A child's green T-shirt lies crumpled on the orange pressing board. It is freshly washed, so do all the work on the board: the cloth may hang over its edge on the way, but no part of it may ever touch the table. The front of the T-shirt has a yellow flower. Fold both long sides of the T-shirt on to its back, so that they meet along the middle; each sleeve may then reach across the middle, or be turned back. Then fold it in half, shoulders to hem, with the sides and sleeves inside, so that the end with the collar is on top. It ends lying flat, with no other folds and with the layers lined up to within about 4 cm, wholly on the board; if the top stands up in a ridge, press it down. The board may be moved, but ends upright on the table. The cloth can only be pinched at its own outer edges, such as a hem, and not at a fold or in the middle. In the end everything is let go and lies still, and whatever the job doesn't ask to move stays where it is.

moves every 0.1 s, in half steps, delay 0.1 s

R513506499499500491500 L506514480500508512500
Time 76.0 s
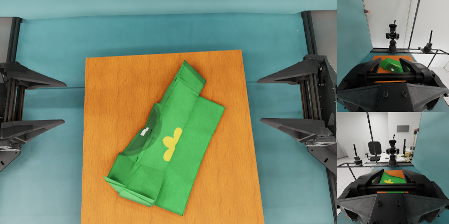C574 R538621291400497499499498600062 L451624290600502506506500400063

R525516499500500481500 L513526459502514522500
R536518497500500469494 L519528442503520528500
R542516496499498463494 L522524435501522529500
R548514494500498461492 L523524437500522531500
R551514492498498459495 L523524437500520531500
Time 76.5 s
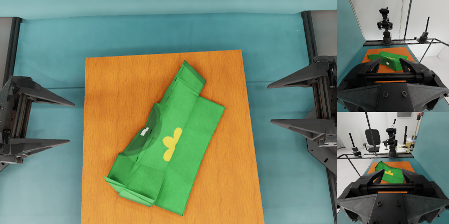C574 R545627291402518500499497600056 L453632281598521495494502400063

R553516491498498459494 L523524434504520533500
R554516493500500458495 L522524433505520535500
R554516493500498458493 L520518444514520531500
R555516495503498458495 L516510457524522525500
R555514497501500460494 L512504469530524519500
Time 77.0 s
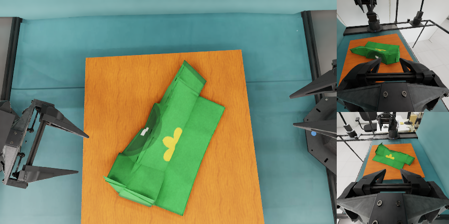C574 R557633290414551499498499600045 L457641268586548482478503403063

R553514496500500458500 L511500475533524515500
R533504496501498474500 L509496476532524514494
R513498499500500488500 L510496478532526514494
R500494500 L511494479532526514494
R497492499 L511494479532524514500
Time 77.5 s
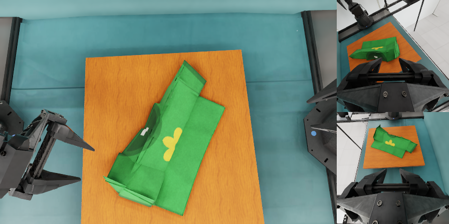C574 R565637289427568498497499600041 L458644264573566482456525414056

R496492498 L510494478533524513500
R495492499 L508494479533526513500
R496494498 L509494480533524513495
R497496499 L509492480533524513495
L508492479533526513494
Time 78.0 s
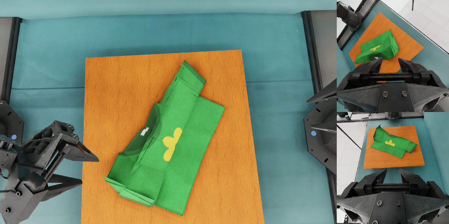C574 R565636289427568498497500600041 L459647261560579490437539432051

L509492480533524513500
L510494482533524513500
L509494480533524513500
L509492480533524513495
L508492479533524513495
